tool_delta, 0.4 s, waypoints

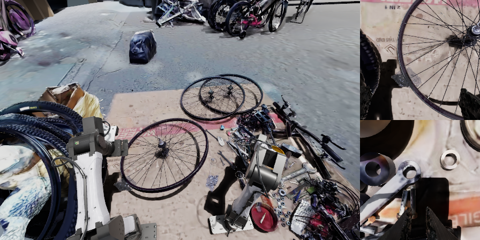R 444 859 427, 32 95 3, -2 3 -100, 18. L -302 568 366, -5 87 48, 99 -1 11, 94. Camera 894, -2 72 69, 100 2 0

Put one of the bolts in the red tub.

R501495504500500502501 L500500500
